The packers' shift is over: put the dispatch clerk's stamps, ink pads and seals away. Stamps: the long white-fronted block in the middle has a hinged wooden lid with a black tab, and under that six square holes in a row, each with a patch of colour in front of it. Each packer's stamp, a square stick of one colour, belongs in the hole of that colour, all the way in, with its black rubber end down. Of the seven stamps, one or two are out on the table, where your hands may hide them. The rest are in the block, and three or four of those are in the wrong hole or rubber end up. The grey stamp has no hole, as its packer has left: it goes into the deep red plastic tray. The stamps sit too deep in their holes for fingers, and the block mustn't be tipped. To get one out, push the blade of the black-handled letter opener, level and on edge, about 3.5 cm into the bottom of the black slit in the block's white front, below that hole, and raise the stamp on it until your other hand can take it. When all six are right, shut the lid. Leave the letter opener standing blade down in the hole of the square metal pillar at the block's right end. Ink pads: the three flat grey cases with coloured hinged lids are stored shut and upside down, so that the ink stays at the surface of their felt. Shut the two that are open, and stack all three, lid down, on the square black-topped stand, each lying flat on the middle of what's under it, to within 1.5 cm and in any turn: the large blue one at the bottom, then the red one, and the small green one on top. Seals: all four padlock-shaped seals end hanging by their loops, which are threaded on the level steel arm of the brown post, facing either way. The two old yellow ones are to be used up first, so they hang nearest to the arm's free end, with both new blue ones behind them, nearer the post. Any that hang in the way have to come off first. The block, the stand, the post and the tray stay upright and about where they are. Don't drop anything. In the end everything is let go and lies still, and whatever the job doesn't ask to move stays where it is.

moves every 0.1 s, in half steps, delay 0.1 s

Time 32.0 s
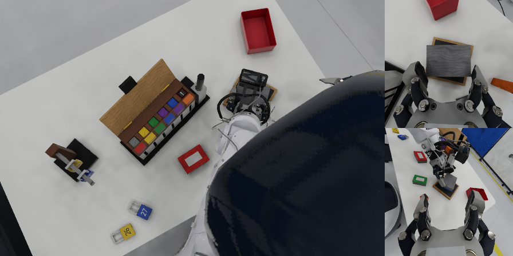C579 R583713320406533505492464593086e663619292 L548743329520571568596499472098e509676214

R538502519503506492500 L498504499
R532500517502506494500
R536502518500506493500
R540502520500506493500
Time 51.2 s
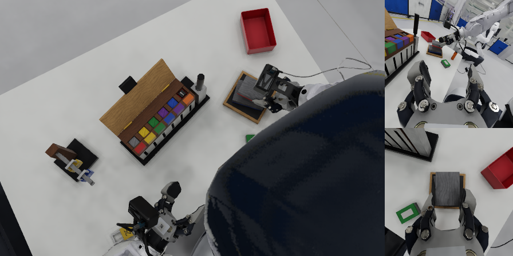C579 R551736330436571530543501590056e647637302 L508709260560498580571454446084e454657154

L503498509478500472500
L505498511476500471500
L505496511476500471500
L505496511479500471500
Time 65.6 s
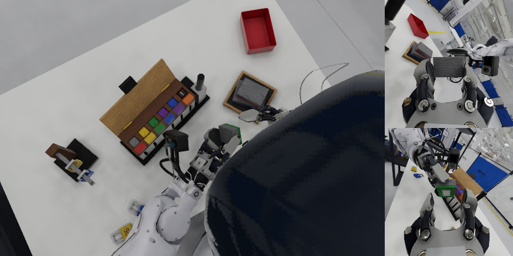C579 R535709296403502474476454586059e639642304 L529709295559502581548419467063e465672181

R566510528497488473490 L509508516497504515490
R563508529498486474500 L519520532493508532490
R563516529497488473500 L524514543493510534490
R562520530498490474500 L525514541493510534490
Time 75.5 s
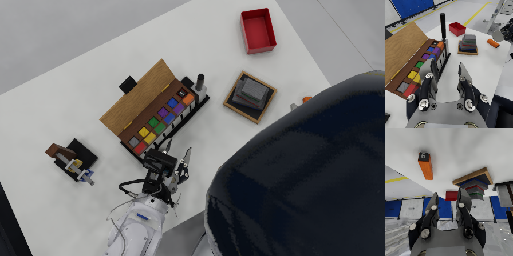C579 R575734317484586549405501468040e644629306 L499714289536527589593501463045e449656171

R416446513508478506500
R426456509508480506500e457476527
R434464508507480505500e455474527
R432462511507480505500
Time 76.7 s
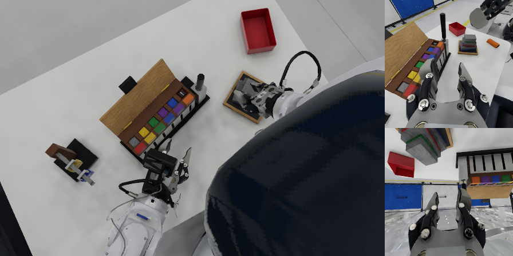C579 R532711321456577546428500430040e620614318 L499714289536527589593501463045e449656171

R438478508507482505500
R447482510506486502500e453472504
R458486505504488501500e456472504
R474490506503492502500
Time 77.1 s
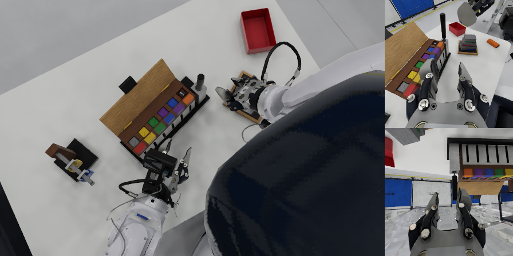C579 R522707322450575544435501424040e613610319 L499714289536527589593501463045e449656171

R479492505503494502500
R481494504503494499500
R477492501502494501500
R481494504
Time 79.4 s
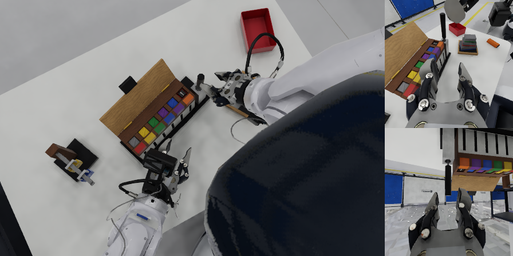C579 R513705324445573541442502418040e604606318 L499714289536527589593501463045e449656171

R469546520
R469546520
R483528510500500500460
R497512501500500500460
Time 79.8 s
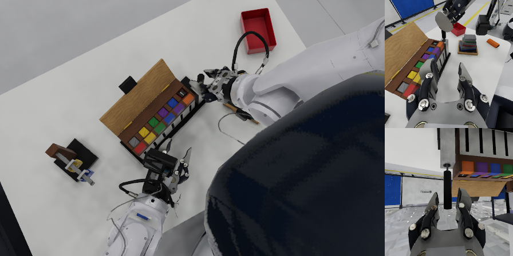C579 R507712327444572540443501418034e598610318 L499714289536527589593501463045e449656171

R501504498500500500473
R500502500500500500484
R500502500500500500484
R501502498500500500484
R501468498
R501434498
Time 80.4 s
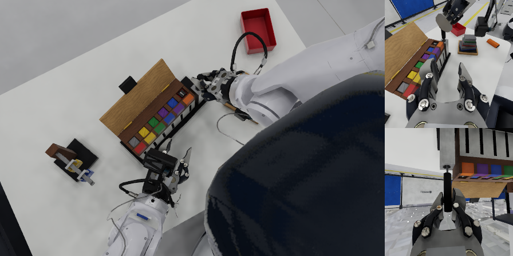C579 R507712327444572540443501418018e598610318 L499714289536527589593501463045e449656171

R498408503
R497400505
R497436505
R497474505
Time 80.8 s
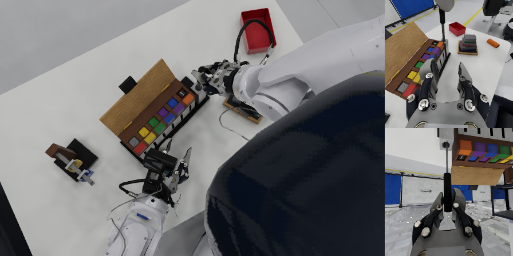C579 R507697327444573540443501418018e602601318 L499714289536527589593501463045e449656171

R501496503
R502496501
R502496501
hold
hold
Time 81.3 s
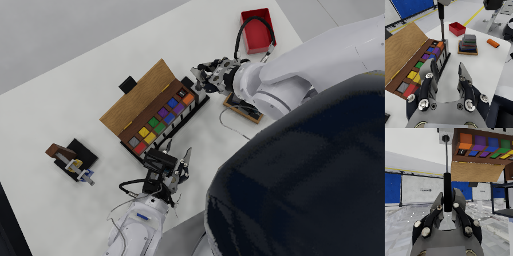C579 R507695327444572540443501418018e603599318 L499714289536527589593501463045e449656171

hold
R500512500500486500490
R498526499501470498490
R503534507504468498490
R501532506504468498490
R503534502501468498490
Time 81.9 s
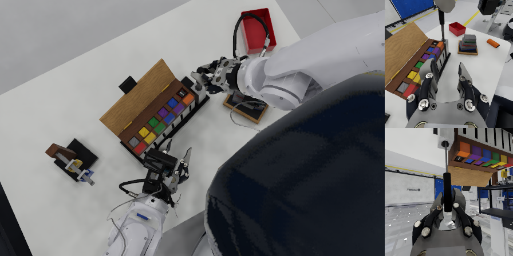C579 R506700326437572528461502408018e603599318 L499714289536527589593501463045e449656171

R502534504501468498490
R502536504502468497490
R501534503502468497490e456496494
R500534500501468498490e447496493
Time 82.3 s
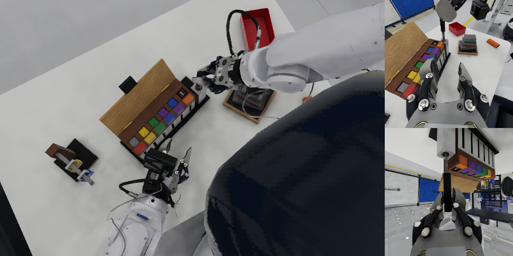C579 R507707326432573512484502401018e600600317 L499714289536527589593501463045e449656171

R501534503504466498490
R501528506504480498490
R502520504e462500491
R498510499500500500526e470492491
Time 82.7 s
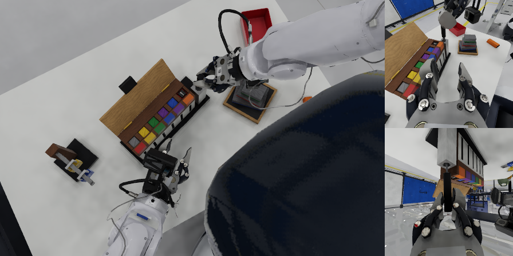C579 R507712326432573502502504400018e593601317 L499714289536527589593501463045e449656171

R498504499501498498526
R500500500500500500520
R500500500500500500505
hold
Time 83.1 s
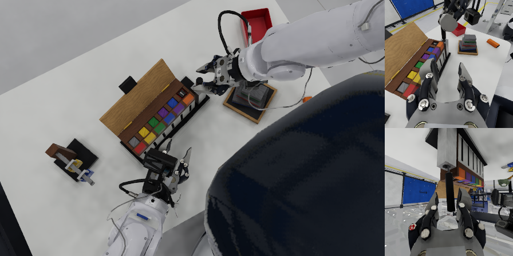C579 R507713326432573502502504400041e590600316 L499714289536527589593501463045e449656171

hold
hold
R518482498500504500500
R537462499500506500500
R527468499499520502500e510456492
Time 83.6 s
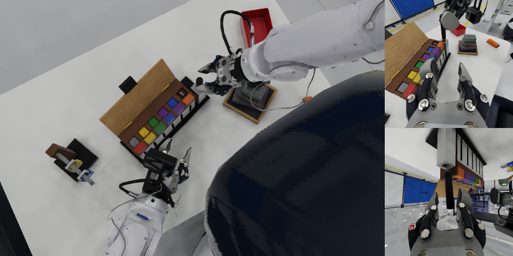C579 R509711326432573502500504400041e591598316 L499714289536527589593501463045e449656171

R510484500499534502500e496472492
R503498485500534500500
R500498486499536502500
R499498484498536503500
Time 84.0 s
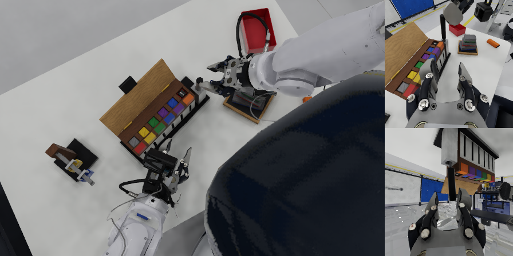C579 R512708326434572520476504403041e592593315 L499714289536527589593501463045e449656171

R499502484496534502500
R499502484496536502500
R497502486499536502500
R497502483498536503500
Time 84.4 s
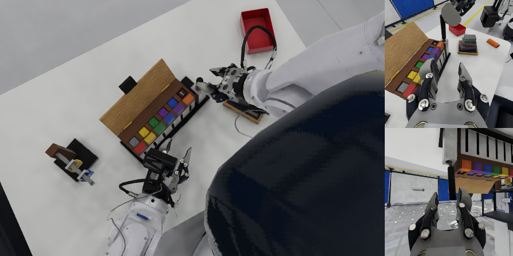C579 R511707326442571539447504415041e593598316 L499714289536527589593501463045e449656171

R497502483498536503500
R492512490496532502500
R488522496496530502500
R478532514499518502500
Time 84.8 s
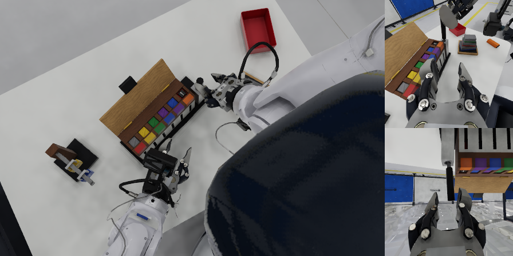C579 R511708325451571551429502429041e591605317 L499714289536527589593501463045e449656171

R471542521
R483528517500500500460
R497510505501500498460e486500495
R499504497500500500472e492494497
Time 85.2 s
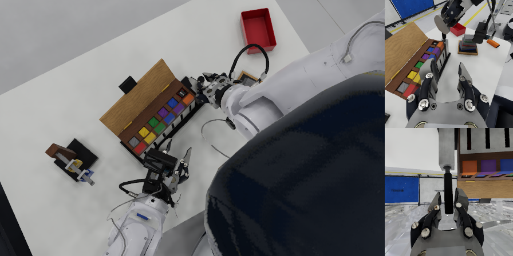C579 R507714328453571553426502433024e587611316 L499714289536527589593501463045e449656171

R498500499500500500483
R498500499500500500483
R498502499498500499483
R500468500
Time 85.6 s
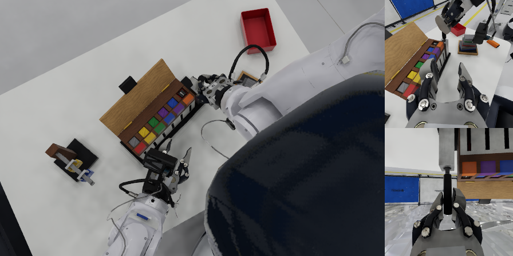C579 R507714328454571553426502433019e587610316 L499714289536527589593501463045e449656171

R501434498
R499408502
R496400502
R495436504
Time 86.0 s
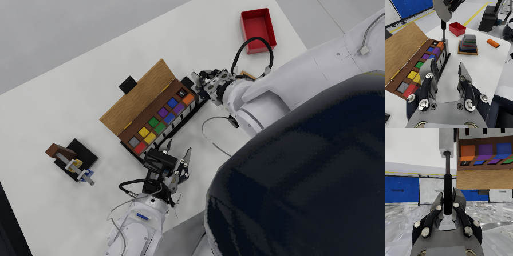C579 R507702327454572552426502433018e590602316 L499714289536527589593501463045e449656171

R497474505e499476494
R499494502e495488497
R497494501
hold
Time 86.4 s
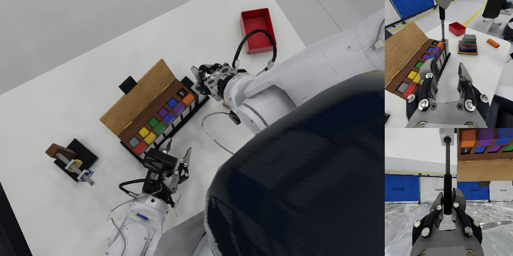C579 R507697328454572553426502433018e591596315 L499714289536527589593501463045e448655171

hold
R497468501 L480500486491506506500
R497438501 L462500474482514512500
R498424503 L448496469479516517500
R499424504 L448494469477518516500
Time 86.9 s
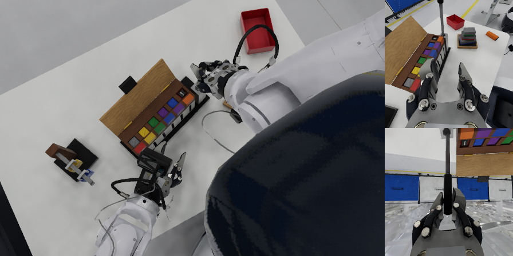C579 R507689327454572553426502433018e593591314 L495714285540537584590503456045e446651169

R511454505491510506490e522454486 L451492469477518516500
R522478508480522511490e526474494 L447494471477516516500
R526494508477524509490 L453492473481516514500
R520494506480520508490 L456492479484512513500
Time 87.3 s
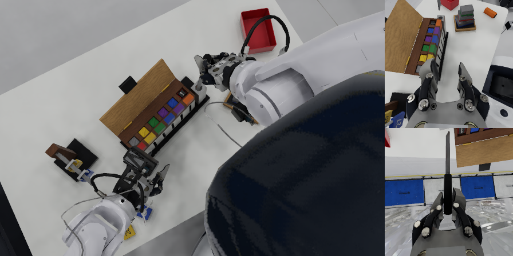C579 R509681328456574550420492441018e598584313 L486714278546556569582503444045e442642167

R517496504483516507490 L461496483486510510500
R511498502489510505490 L477496491494506505500
R509498501492508504490e503486495 L478498492494502505500
R508500498492508504490e500484493 L482500488491504506500
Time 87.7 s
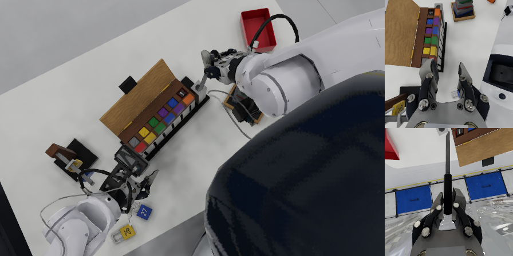C579 R512680329457577547415483450018e603585313 L480713275546564561578503438045e440638167

R509498504494508501490 L480498491494506505500
R506498502493506503490 L483498493495504504500
R506498502493506503490 L481498492494502505500
R509500501493508503490 L482498490495504504500
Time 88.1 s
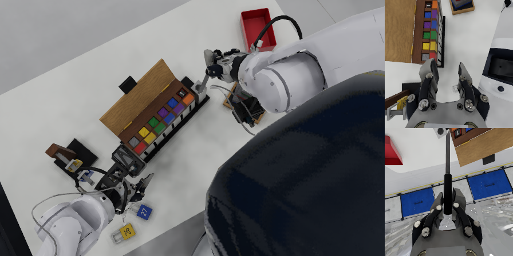C579 R513680329458579545413479455018e604583313 L477713273546569556576502435045e440637167

R507500500492508504490 L484498491495504504500
R504500501494504501490 L486500495
Re498492496 L491498499
L494500498
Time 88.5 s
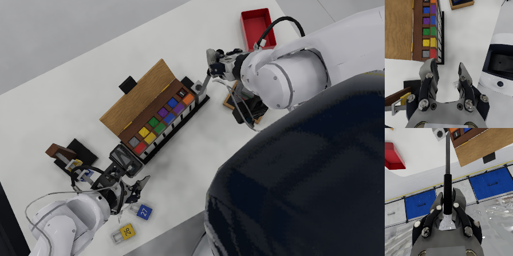C579 R514680329458580543412476459018e606584313 L476713272546571553574502433045e440636167

L494500498
L496500499
L496500499
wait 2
R512500501488512506490
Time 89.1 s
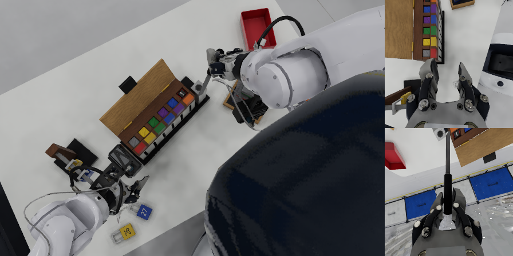C579 R514680329459580543412476460018e606583313 L475713271546571553575502433045e439636167

R522498500476522510490
R524496500473526511490
R521496498475526512490
R522498496475526512490
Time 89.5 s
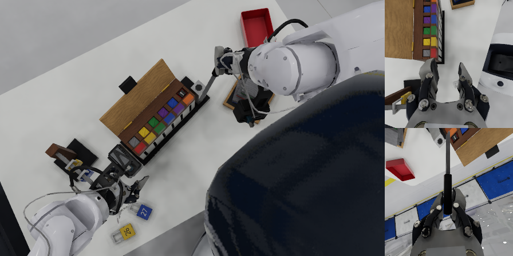C579 R518680330460584537409466478018e612585313 L475713271546571553575502433045e439636167

R523502494475526512490
R522502493475526512490
R523504491473524511490
R521504490473524511490
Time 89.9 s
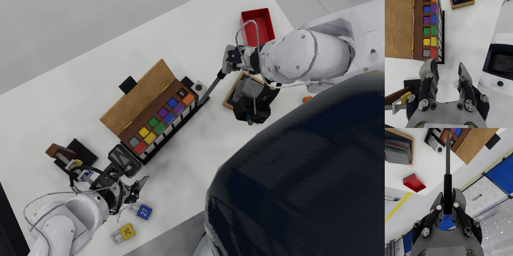C579 R523680329459587528410456504018e620588314 L475713271546571553575502433045e439636167

R520506489473526511490
R519508486475526512490
R520510485475526512490e541532497
R521514480473524511490e539532496
